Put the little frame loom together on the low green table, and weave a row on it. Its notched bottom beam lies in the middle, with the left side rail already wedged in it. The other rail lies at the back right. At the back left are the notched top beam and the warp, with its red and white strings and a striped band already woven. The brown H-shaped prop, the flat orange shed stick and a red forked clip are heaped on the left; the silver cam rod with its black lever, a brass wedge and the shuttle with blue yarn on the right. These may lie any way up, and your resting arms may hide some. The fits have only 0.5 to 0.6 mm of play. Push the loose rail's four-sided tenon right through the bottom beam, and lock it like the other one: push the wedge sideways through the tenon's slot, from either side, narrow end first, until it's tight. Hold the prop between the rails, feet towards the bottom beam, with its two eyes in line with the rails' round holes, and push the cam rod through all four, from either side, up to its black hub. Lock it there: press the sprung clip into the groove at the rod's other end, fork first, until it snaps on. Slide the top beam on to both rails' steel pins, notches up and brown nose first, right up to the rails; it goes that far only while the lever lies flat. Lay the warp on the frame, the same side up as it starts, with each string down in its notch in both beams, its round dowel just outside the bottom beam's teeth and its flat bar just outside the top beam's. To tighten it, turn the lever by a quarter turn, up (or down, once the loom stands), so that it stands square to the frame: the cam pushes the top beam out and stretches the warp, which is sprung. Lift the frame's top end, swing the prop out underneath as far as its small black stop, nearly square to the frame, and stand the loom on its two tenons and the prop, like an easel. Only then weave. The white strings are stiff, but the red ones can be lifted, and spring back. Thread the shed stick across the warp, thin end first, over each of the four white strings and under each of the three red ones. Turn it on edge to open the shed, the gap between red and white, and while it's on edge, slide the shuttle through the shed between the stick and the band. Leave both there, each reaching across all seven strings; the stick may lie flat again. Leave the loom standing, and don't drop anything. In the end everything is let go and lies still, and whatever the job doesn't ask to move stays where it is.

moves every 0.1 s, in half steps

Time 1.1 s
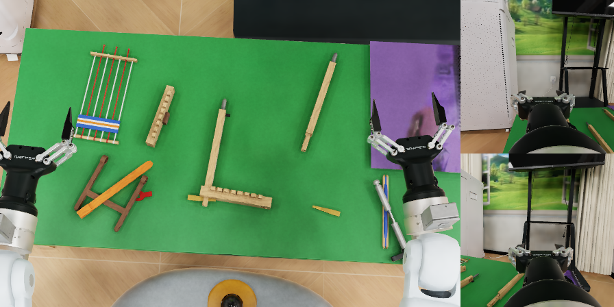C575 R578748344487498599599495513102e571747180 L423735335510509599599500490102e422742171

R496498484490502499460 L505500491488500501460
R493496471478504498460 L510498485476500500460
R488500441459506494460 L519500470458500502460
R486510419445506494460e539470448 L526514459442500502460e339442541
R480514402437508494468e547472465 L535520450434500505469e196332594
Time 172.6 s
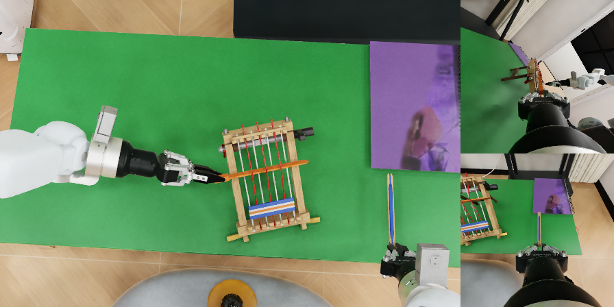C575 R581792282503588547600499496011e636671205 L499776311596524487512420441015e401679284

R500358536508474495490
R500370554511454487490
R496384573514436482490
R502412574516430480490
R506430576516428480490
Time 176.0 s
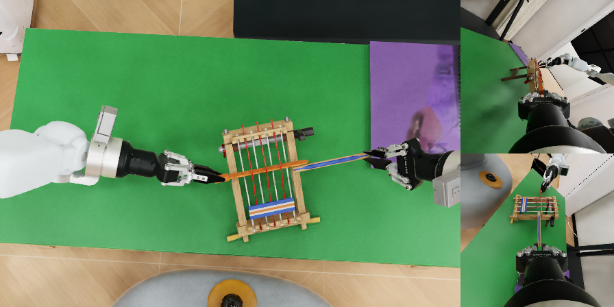C575 R566779322441574534483448584011e633680221 L499776311596524487512420441015e401679284

R455502491
R448504487
R448504485
R450504483
R450504483
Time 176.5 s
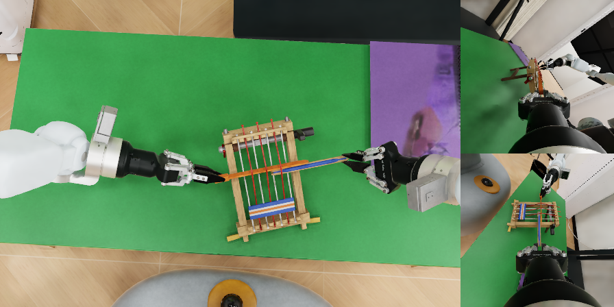C575 R555779321441573534483447583011e633681223 L499776311596524487512420441015e401679284

R450504485
R448504485
R450504485
R450504483
R454506485
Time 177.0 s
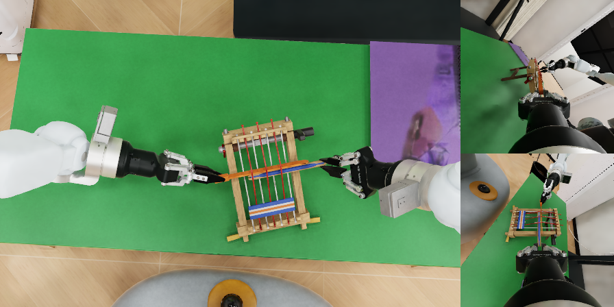C575 R545779319441573534483448583011e632682224 L499776311596524487512420441015e401679284

R456506484e494520505
R462506486e494520503
R464506486
R472510483
R480512480
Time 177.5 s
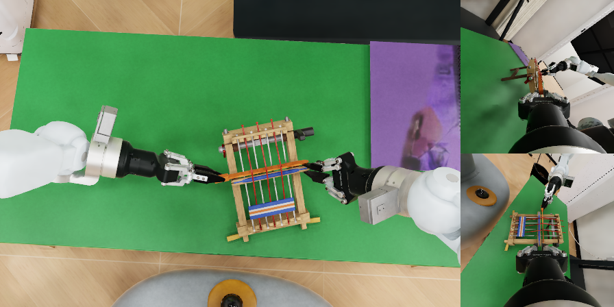C575 R537779316441573534483447583011e631685225 L499776311596524487512420441015e401679284

R490514481
R496514482
R501512486
R503510488
R501506492
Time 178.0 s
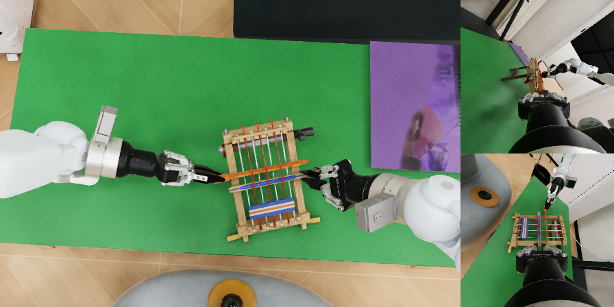C575 R536781313441573534482448583011e631685225 L499776311596524487512420441015e401679284

R499506494
R500504496
R500504496
R500504496
R500504496
R500504498
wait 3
R500500500500498500514
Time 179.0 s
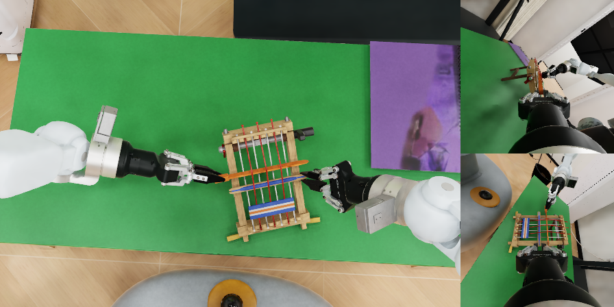C575 R536782313441573533482448584012e631685225 L499776311596524487512420441015e401679284

R500500500500498500510
R500500500502500500508
hold
hold
hold
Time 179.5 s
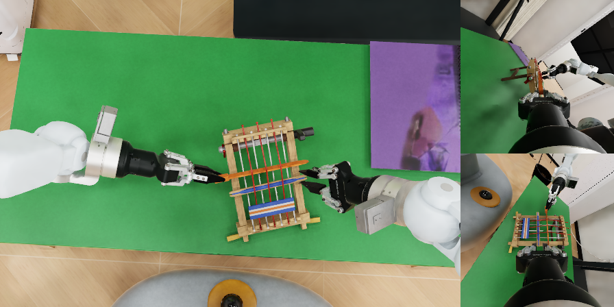C575 R536782313441573534482447583020e631685224 L499776311596524487512420441015e401679284

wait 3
R508488495
R515478490
R525462487 L502498500504500502490
R531452487 L504496502510498503490e511476511
R535440486 L504494500519500504490e511466511
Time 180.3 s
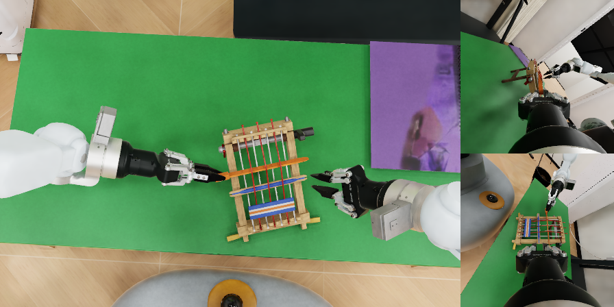C575 R540776309441573533482448583020e634681219 L499776311596524489513422439015e401677285

R531440487 L501498494521502506490
R521452494 L502498496517500504490
R517462494 L500498498523500504490
R516466494 L500500498531500507490e502468504
R512474497 L502498498521500504490e509472505
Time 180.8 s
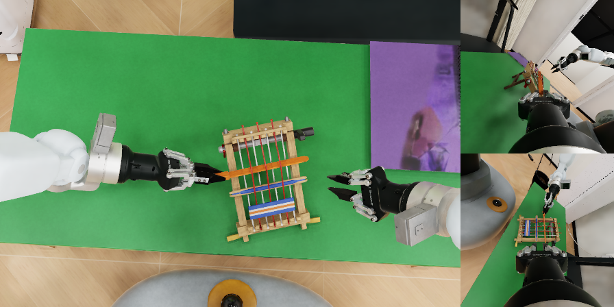C575 R546766306441573533482448583020e636675210 L499776311595531496517438424015e401671285

R504486502 L503498492523502506490
R500496502 L502502498533500509490
L503498494537500508490
L503500490537502508490
L503502488537502508490e478492486
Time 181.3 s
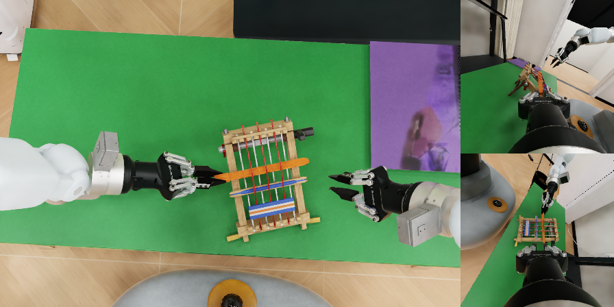C575 R547765306441573534482448583020e636675210 L499777311593537505520463409015e403664286

L503504490539500508490e470502481
L506498495539498504490
L507500491537500506490
L505504489537500508490e478510486
L505504489537500506490e461524474
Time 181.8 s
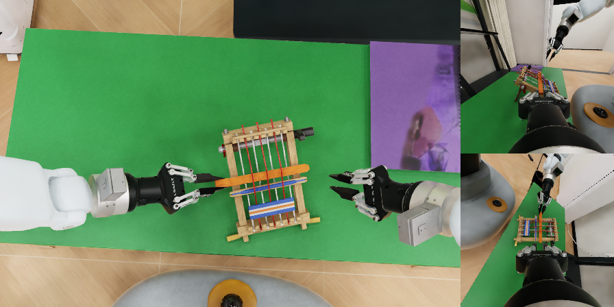C575 R547765306441573534482447583020e636675210 L500779309589541518520500402015e399664283

L504500496537498504490
L507502493537498506490
L505504491537498506490e472534479
L505504489535500506490e471538477
L504502498533498505490
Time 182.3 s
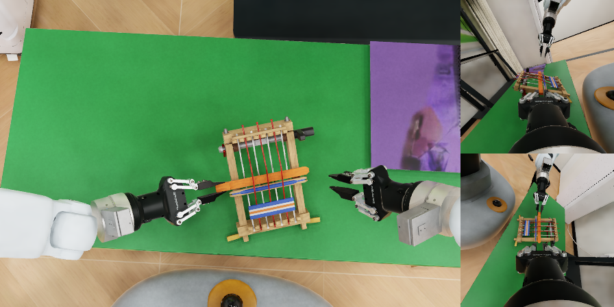C575 R547765306441573534482447583020e636675210 L500780308587538532519534408015e392671278

L506500497533498505490
L502502496524500503490
L502500498518500502490
L500498504512498501490e515500512
Le515496512
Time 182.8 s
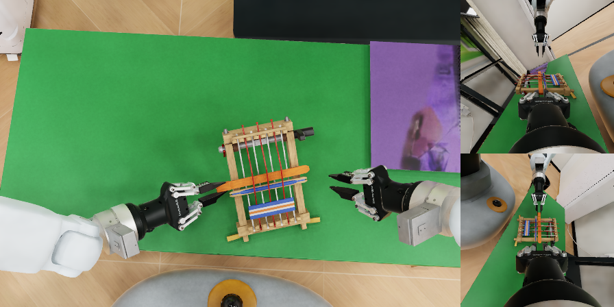C575 R547765306441573534482447583020e636675210 L500781308585533541518553417015e393676279

hold
hold
L502496502
hold
hold
hold
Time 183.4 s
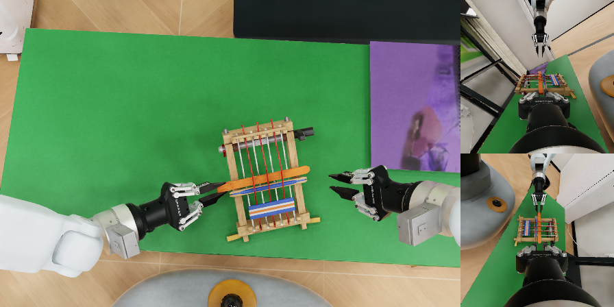C575 R547765306441573534482447583020e636675210 L500780308585533541518553418015e394675279

hold
L500500498498500500514
L500500498498500500513
L502500498500502500511
hold
hold
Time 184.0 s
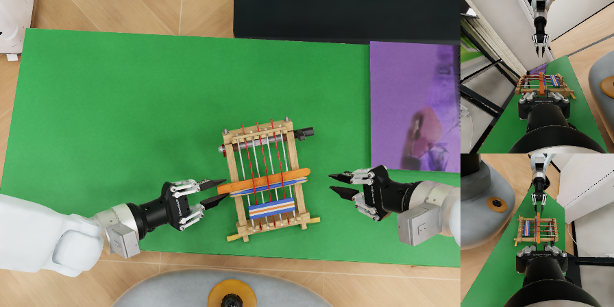C575 R547765306441573534482447583020e636675210 L500780308585533540518553417027e393675279

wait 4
L487496495
L477492488
L462484484
L458478480e476468482
L449466477e467458471
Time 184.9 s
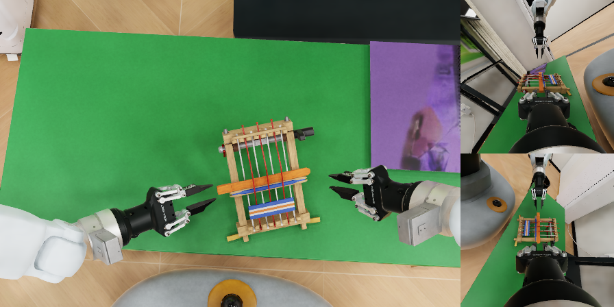C575 R547765306441573534482447583020e636675210 L494778305586533540518553417027e390672277

L445458476
L454462481
L466470485
L483482492
L494494497
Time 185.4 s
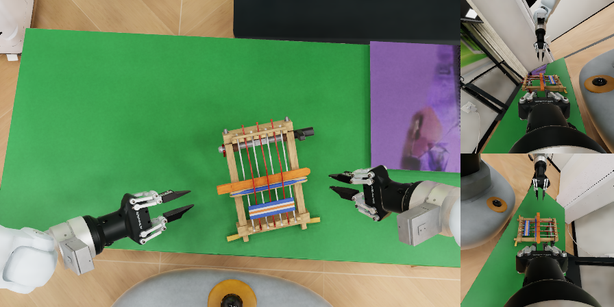C575 R547765306441573534482447583020e636675210 L484771300585534540518553417027e381664268

hold
hold
hold
hold
hold
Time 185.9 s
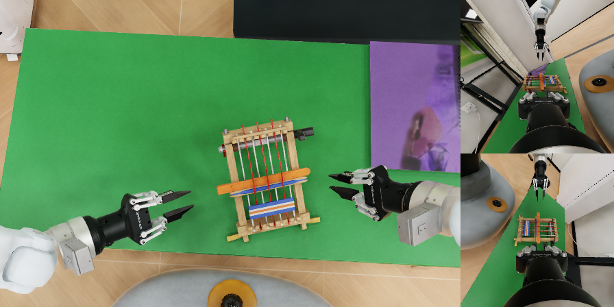C575 R547765306441573534482447583020e636675210 L484771300585534540518553417027e381664268

hold
hold
hold
hold
hold
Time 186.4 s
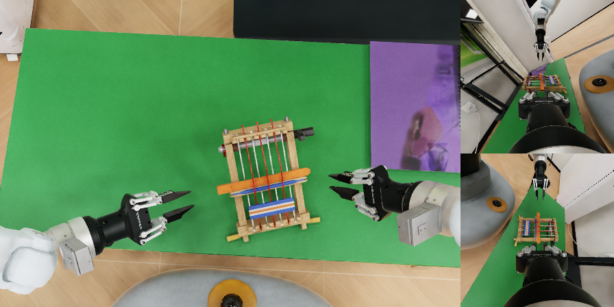C575 R547765306441573534482447583020e636675210 L484771300585534540518553417027e381664268

hold
hold
hold
hold
hold
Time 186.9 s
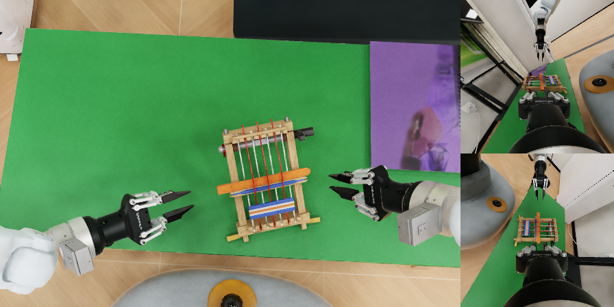C575 R547765306441573534482447583020e636675210 L484771300585534540518553417027e381664268

done
